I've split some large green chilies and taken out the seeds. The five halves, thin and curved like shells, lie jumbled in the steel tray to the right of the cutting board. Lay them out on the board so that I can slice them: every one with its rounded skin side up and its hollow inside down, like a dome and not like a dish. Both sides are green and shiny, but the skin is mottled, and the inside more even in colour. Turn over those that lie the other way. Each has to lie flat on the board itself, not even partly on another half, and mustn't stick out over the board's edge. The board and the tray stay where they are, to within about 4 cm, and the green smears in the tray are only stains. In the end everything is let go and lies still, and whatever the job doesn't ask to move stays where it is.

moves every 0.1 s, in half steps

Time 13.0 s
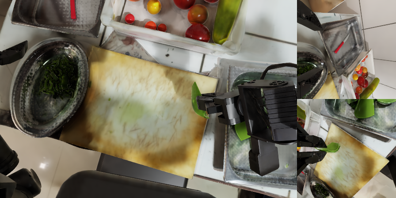C579 R537656285468591526408477468009e620579224 L414660336549558565580500440103e423655229

R439504526491508528500
R451506523492506523500
R450508521494506523500
R439508526493508527500
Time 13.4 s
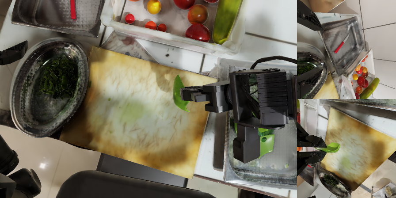C579 R526656290452585524413458474009e618582228 L414660336549558565580500440103e423655229

R449508519494506523500
R450512521492506523500
R439514526491506528500
R450514521494506523500
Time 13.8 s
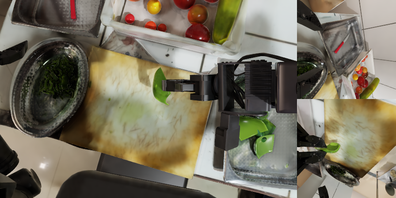C579 R514657295439576523421442480009e615587233 L414660336549558565580500440103e423655229

R451518519494506523500
R442520521491506528500
R449522517492506521500
R449526519492506521500
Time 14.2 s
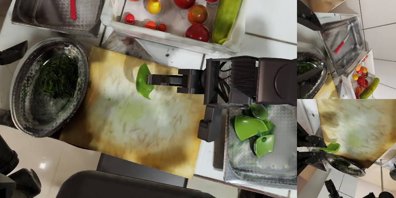C579 R503660300427565523432429486009e612593237 L414660336549558565580500440103e423655229

R440524524491506528500
R449528519492506523500
R449528517492506523500
R442528521491508528500e467536529
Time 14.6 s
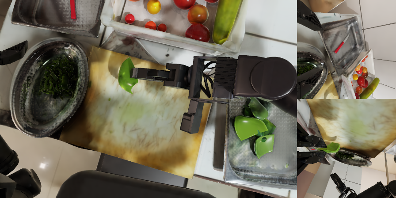C579 R492663305417551524446416492009e607600242 L414660336549558565580500440103e423655229

R453528516492506521500e470530526
R465534510492504517500
R467534514494506521500
R479550506496504514500
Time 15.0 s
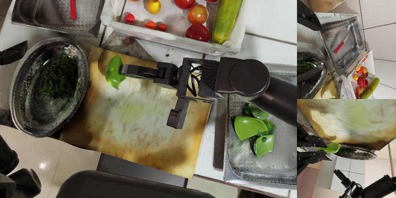C579 R484669308412539525459409497009e601606246 L414660336549558565580500440103e423655229

R492560500496502507500
R512552497496502501500
R522542491496500495500
R519524492
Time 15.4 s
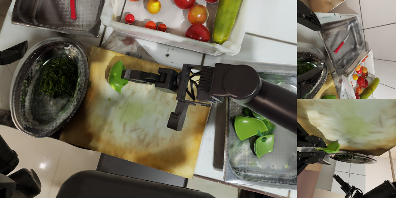C579 R486678307412540525459409499009e599610246 L414660336549558565580500440103e423655229

R513518496498500494500
R513520496498500492500
R512514497
R510520497498500494514
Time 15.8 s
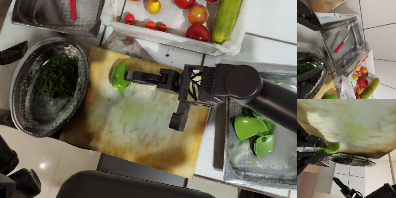C579 R488679307413542524457410500009e600610246 L414660336549558565580500440103e423655229

R510522497498500492500
R507522496498500492500
R501510498499500496495
R501510498499500496504
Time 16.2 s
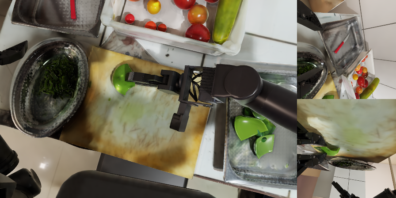C579 R489683307415546524452412501020e600610246 L414660336549558565580500440103e423655229

R502512499498500494500
R501514498498500492500
R501510498
R499504498
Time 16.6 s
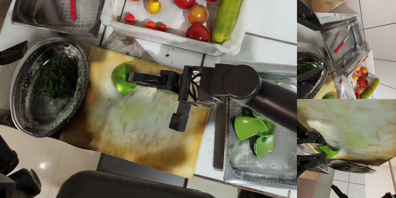C579 R490685307417550524449414502025e599609246 L414660336549558565580500440103e423655229

hold
hold
hold
R513502494497500490500
R527502492495500483500
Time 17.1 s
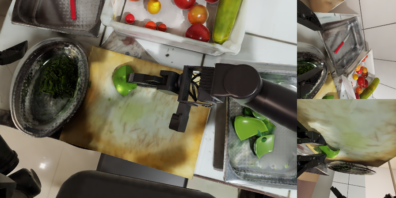C579 R491685306419554523445416503025e600608246 L414660336549558565580500440103e423655229

R543492489494500481500
R549486488496500478500
R541462490494500473500
R531440491491500471500
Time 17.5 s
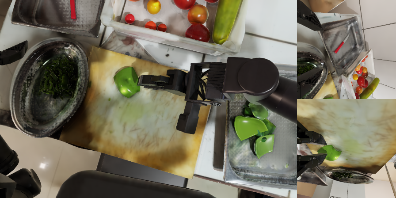C579 R500682303431569519431428509026e604601245 L414660336549558565580500440103e423655229

R518422499493498469500
R516420504494498466500
R530442497501494483500
R553468488506492500500e531464470
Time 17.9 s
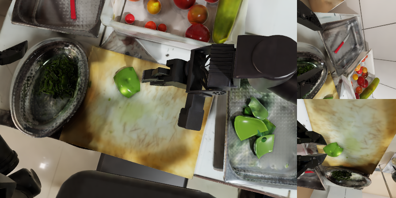C579 R505669301442580515420440508026e606590246 L414660336549558565580500440103e423655229

R574490482506494505500e539474455
R545494491
R545494489502496501500
R557492481503492503500
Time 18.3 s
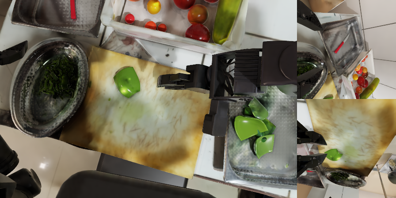C579 R516667297439578514421438503026e612587239 L414660336549558565580500440103e423655229

R574492482504494505500
R545496491
R545498491502496501500
R558494483506492505500
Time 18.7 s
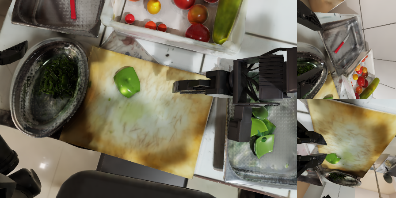C579 R526666294436576513423436497026e616586232 L414660336549558565580500440103e423655229

R575492484506494505500
R545494491
R544496493502498501506
R558496485504494505506
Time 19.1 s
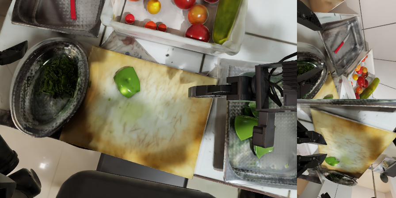C579 R535666291434574512425434493027e618585227 L414660336549558565580500440103e423655229

R576498484504494505505
R545498491
R543498491503498503500
R558498483506492505500
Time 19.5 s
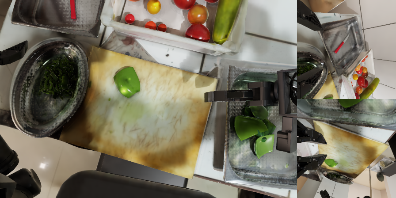C579 R548665287431571510428432487031e621584221 L414660336549558565580500440103e423655229

R574500482506494505500
R541498490
R543502489501498502500e504490486
R557502481504492505500e505490482
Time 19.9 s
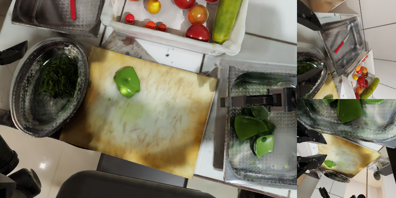C579 R559665284428569509431430482031e622583216 L414660336549558565580500440103e423655229

R575504480503494503500
R544502487
R542504487503496503500
R557508481504492505500
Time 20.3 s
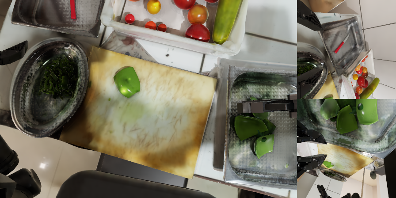C579 R570666281426567507434429477031e623583213 L414660336549558565580500440103e423655229

R571512479503494503500
R542508487
R542510486501498504500
R557512481504494505500
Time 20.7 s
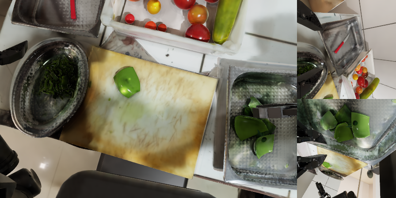C579 R578667278424564505437428473031e623583210 L414660336549558565580500440103e423655229

R566516476503496503500
R541510484
R534510488501498502500
R534510488501494504500
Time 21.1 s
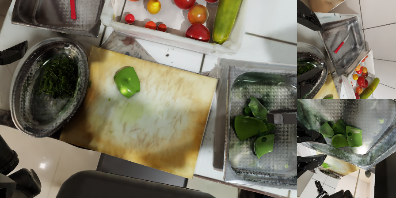C579 R589669275422562504440427469031e623584208 L414660336549558565580500440103e423655229

R534512488
R524510491501498502500
R521506492
R517506493
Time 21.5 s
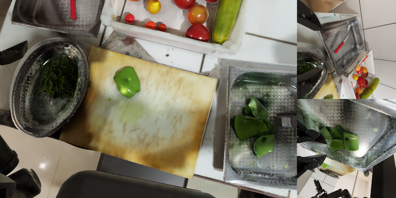C579 R594670273421561503441426467031e623585209 L414660336549558565580500440103e423655229

R515506494500498500500
R515506494
R513504494
R511504495501498502500
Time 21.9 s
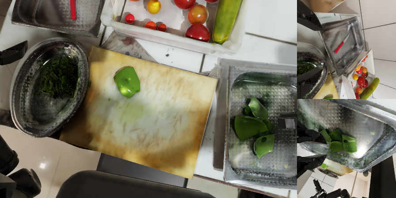C579 R597671272421561502442426466031e623585209 L414660336549558565580500440103e423655229

R511504495
R507506496
R501502498
R499502498
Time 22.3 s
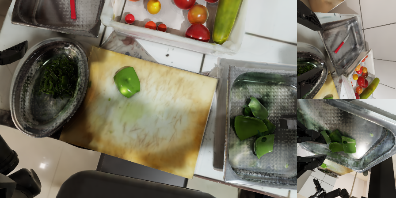C579 R598671272421561502442426465031e623585209 L414660336549558565580500440103e423655229

hold
R496502495500506485500
R491504490500512471500
R483492492503512468500
R481492493503512468500
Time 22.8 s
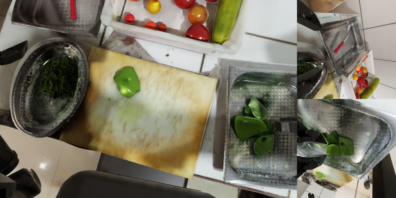C579 R597673270433574507428437471031e624583202 L414660336549558565580500440103e423655229

R483492492503512468500
R485494490501512468500
R485494492501512468505
R487496491503512468505
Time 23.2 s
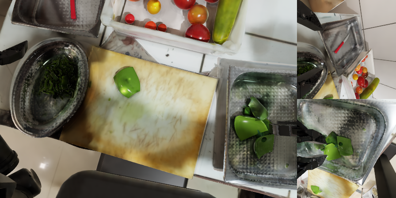C579 R593673268457589514411460480033e624581194 L414660336549558565580500440103e423655229

R486496489503512468500
R486496488500514466500
R486496489500512466500
R487498491501512468500
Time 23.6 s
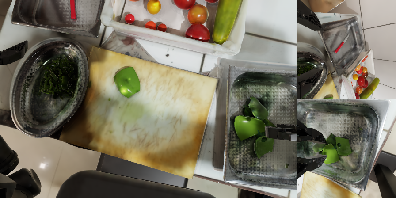C579 R591673266482597518402484490035e624581192 L414660336549558565580500440103e423655229

R486502488500512466500
R483504484500512466500
R478504483499512469500
R478504483499512469500
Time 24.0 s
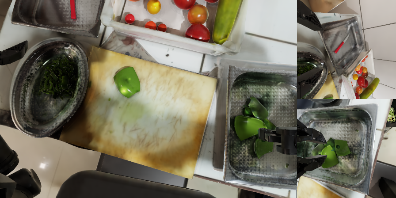C579 R589673264510598519400510501035e624582194 L414660336549558565580500440103e423655229

R478504483499512469500
R478504482497512470500
R483504486497504484500
R481506487498504486500
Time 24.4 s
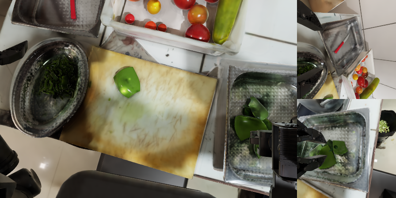C579 R587673262529594517404528508035e624583202 L414660336549558565580500440103e423655229

R491502490500508479500
R484504488498506480500
R486504489498506480500
R486504489500506479500e490500564
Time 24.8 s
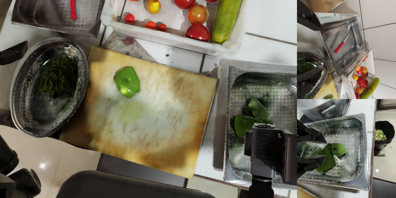C579 R585673261545588515411543515035e623585211 L414660336549558565580500440103e423655229

R486504488500508479500e485496569
R492500494498504486500
R495502497
hold
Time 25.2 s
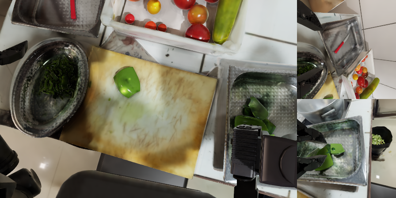C579 R583673259552585513415549516035e621585219 L414660336549558565580500440103e423655229

hold
hold
R502520487502500493500
R503542474503500489500
R501552468498498492500
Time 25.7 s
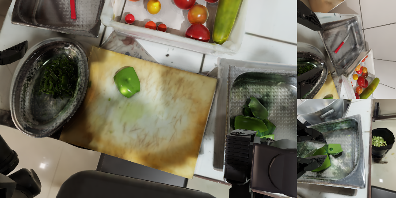C579 R585678257556581515417554518035e620588221 L414660336549558565580500440103e423655229

R509546481e493504519
R517538495e496490516
R525530505
R518522505
